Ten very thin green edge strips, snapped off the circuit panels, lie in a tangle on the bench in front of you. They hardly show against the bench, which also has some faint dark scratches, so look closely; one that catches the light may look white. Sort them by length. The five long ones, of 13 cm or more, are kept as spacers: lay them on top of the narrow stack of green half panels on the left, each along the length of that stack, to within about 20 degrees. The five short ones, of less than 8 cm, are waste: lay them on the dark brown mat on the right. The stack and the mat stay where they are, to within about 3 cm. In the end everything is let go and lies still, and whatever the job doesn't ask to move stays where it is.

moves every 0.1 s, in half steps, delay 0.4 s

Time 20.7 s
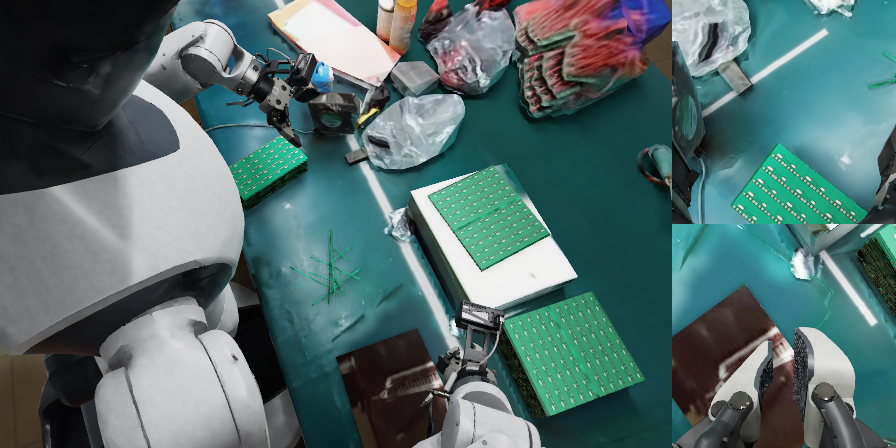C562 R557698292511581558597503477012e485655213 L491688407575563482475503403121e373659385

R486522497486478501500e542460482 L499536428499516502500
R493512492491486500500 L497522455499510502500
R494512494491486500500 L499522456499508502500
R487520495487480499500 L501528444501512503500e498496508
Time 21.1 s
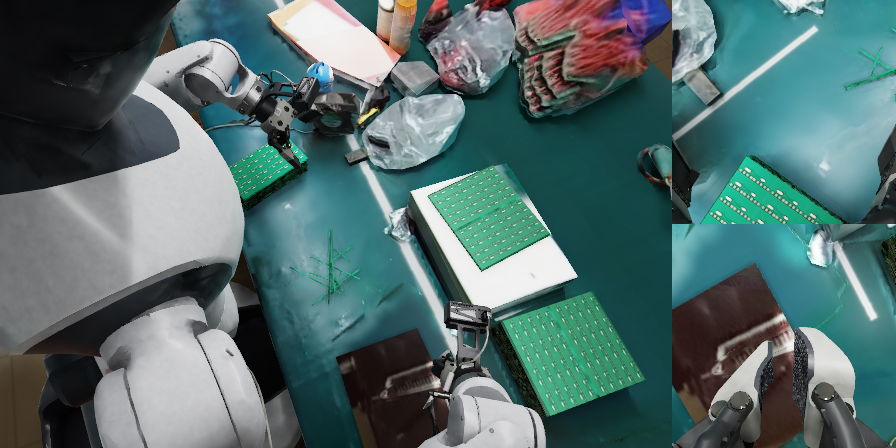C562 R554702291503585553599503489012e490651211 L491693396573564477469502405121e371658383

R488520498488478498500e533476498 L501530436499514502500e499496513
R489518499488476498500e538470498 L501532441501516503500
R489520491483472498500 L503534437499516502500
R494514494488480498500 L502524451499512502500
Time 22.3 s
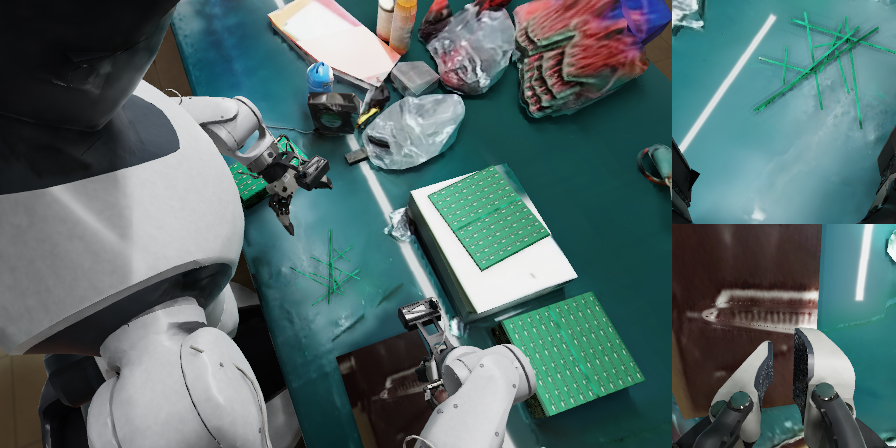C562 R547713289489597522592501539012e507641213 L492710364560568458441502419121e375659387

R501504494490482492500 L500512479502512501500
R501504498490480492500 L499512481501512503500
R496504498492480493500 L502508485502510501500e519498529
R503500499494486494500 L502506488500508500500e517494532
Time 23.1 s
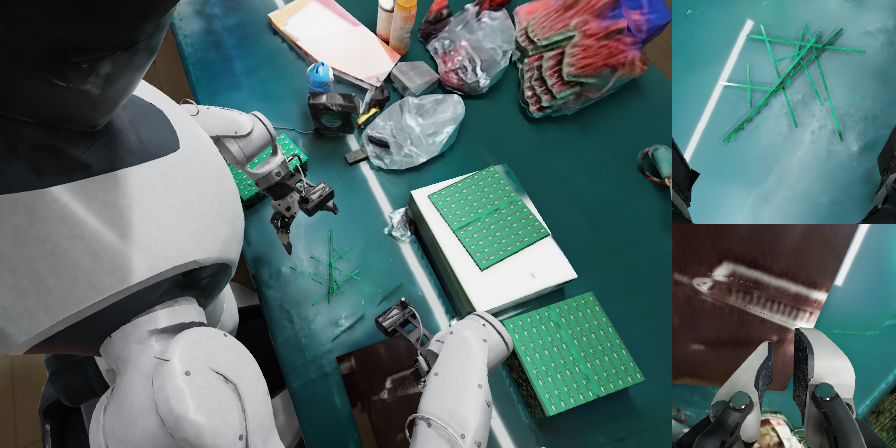C562 R545716289493599509579500562012e517633216 L492714355552569449429502430121e381660394

R501498498495484493500 L502504492502508501500e519488536
R500498500497490496500 L497504496502506501500
hold
hold
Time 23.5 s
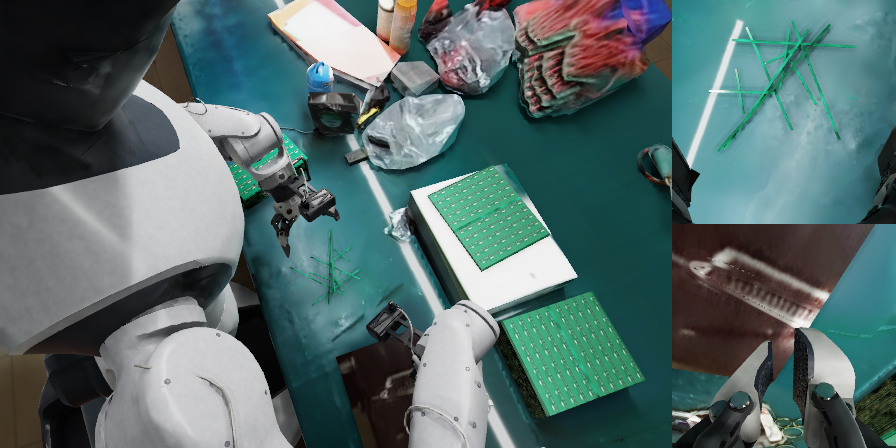C562 R545717289499600502569500572012e520629217 L492715352547570446424501435121e385660397

hold
hold
R506500489 L505510482504504502460
R512500479 L511520463506508506460
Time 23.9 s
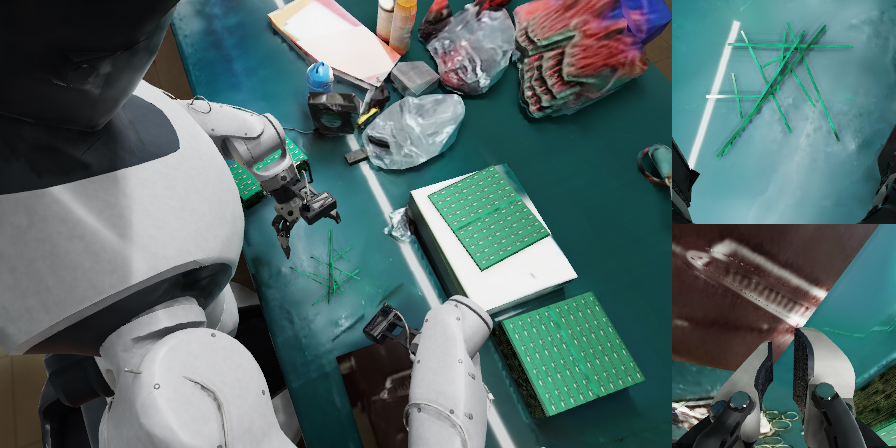C562 R545717289500600501566499575012e522627218 L492715352546570445422502437121e387659400

R518500471 L514522450513516509460
R518500471 L513522452520522513460e575520500
R516500475 L514516453523524513460e585514504
R514498475 L514518458523526513460
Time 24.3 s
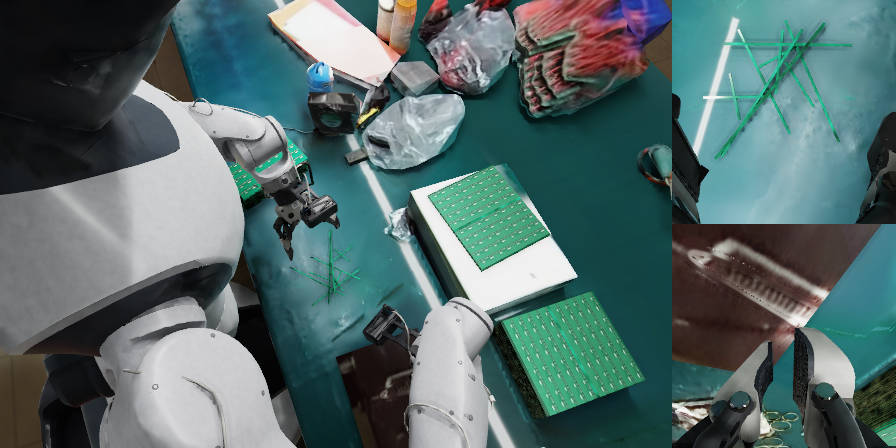C562 R545717287500600501566499575012e522626217 L493718349542573446421501439090e391660400

R513498477 L514516458522526510460
R514500478 L514514462525524509474
R513500480 L513514464525524509489e586498493
R512500482 L512512466525524509500e591490497
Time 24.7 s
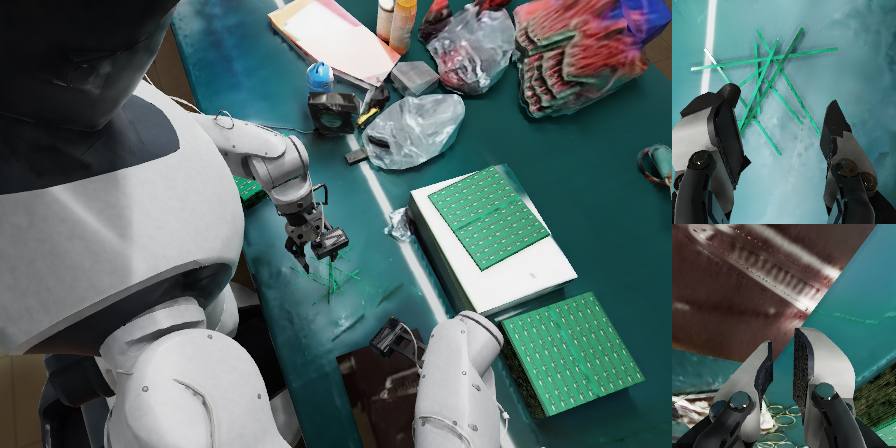C562 R548717283500600501566499575012e521622215 L494723340525585453411501454035e405664398

R510498485 L511514476527526508500
R510498485 L510510474525524505500
R508500490 L507504483514514503500e555484500
R505500491 L506504485514514503500e560476508
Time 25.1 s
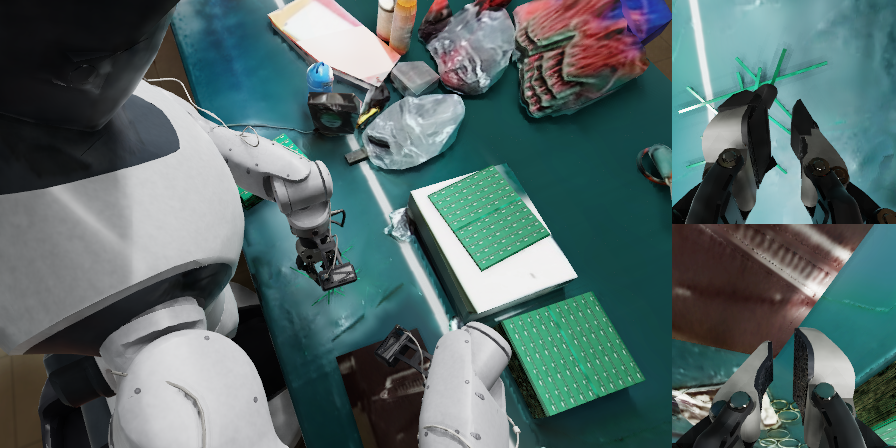C562 R550717279500600501566499575012e521619214 L496727333512594467405501470008e420665394

R504500493 L507508495522518501500
R504500493 L505506487518516501500
R504500493 L502504488517516502500e552478492
R505500491e505484503 L505506491520518502500e562470491
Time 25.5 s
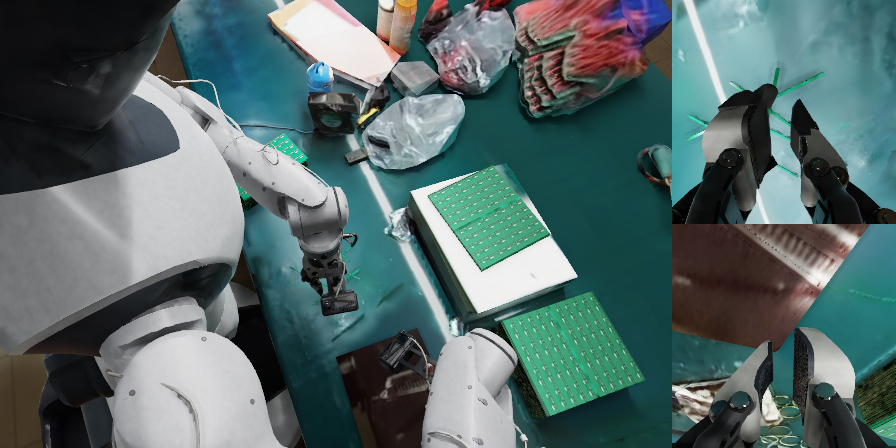C562 R551717277500600501566499575012e521618213 L497729330504598479402500482008e433663392

R506500494e507484504 L509502496519516499500
R509498496 L504502493514512499500
R505498498 L502504492513512501500e543476489
R504500497 L501502494509510500500e544470499
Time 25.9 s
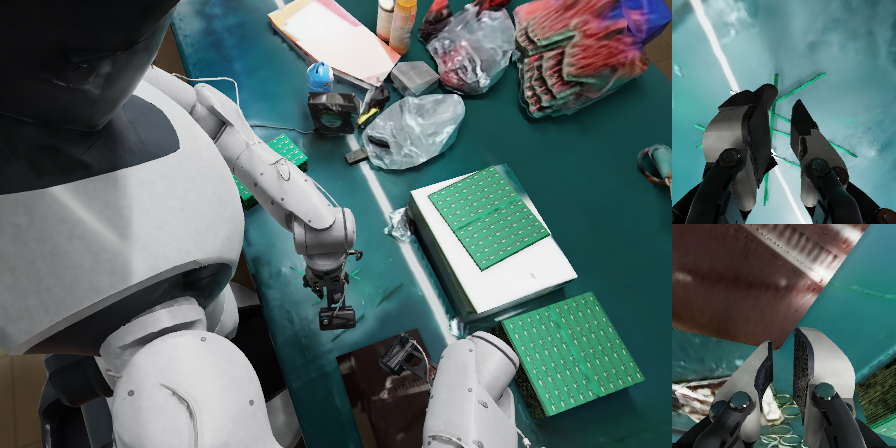C562 R551717276499600501566500575012e521617213 L498730327501600492400501495008e443659390

R504500497 L507500499505504498500
hold
Re504490505 L500500496e508492502
Re506490506 Le507492504
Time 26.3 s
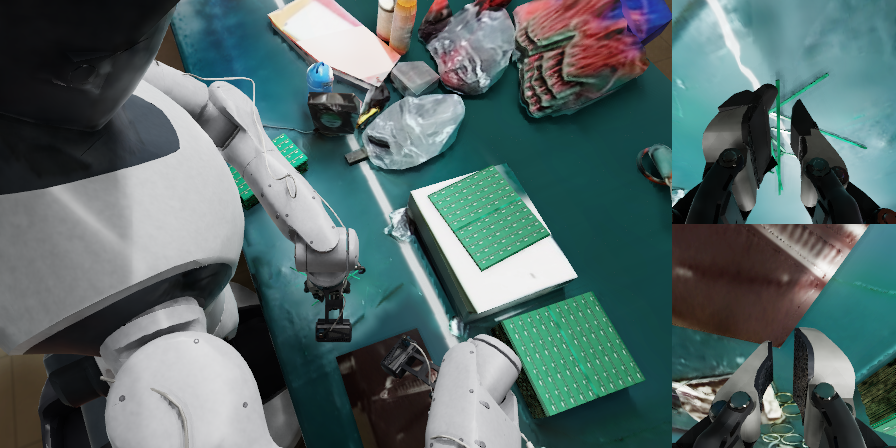C562 R552717275500600501566499575012e521615213 L498731326500600500400500502008e450655388

hold
hold
hold
hold
